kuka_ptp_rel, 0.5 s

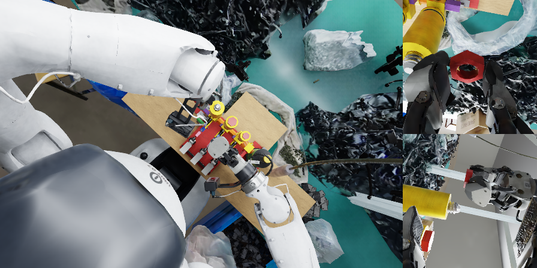R joints 29 -21 -49 -126 -120 28 -20, 296 -37 356, 8 99 -8, -24 9 97, 99. L joints -72 -83 55 -107 76 -41 38, 354 88 360, 4 1 -100, -19 98 1, 32. Camera 241 -31 985, 6 6 -100, 69 -73 0

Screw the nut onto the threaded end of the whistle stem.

R: PTP_REL {A1 -5.98, A2 -0.85, A3 2.12, A4 2.77, A5 1.57, A6 4.52, A7 0.32}
R: GRIP(100.3)
L: PTP_REL {A1 -0.11, A2 -6.08, A3 -1.63, A4 7.26, A5 6.05, A6 5.32, A7 9.55}
L: GRIP(0.0)
